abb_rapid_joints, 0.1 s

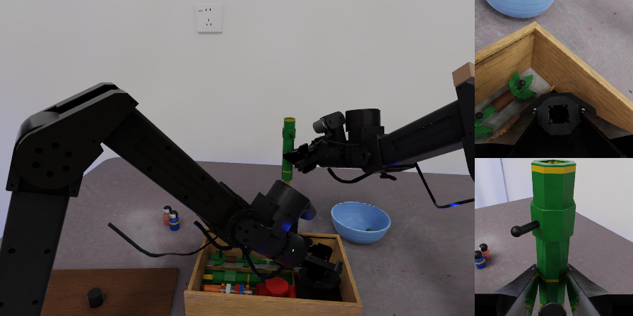R joints 17 116 84 15 -39 -12, 519 -33 200, 52 81 -25, 84 -54 0, 24. L joints -52 110 62 9 -1 -16, 311 -94 61, 47 -60 -65, -64 -74 22, 34. Camera -195 -17 478, 92 14 -38, 15 -99 0
T_ROB_R: MoveAbsJ [17.1,116.4,84.4,15.1,-39.0,-12.0], vmax, fine, tool0;
T_ROB_R: g_MoveTo 23.9;
T_ROB_L: MoveAbsJ [-52.5,110.2,61.9,8.7,-0.8,-15.7], vmax, fine, tool0;
T_ROB_L: g_MoveTo 33.8;

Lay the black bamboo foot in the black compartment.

T_ROB_R: g_MoveTo 13.7;
T_ROB_L: MoveAbsJ [-52.5,110.7,61.7,9.4,-0.9,-15.7], vmax, fine, tool0;
T_ROB_L: g_MoveTo 22.8;
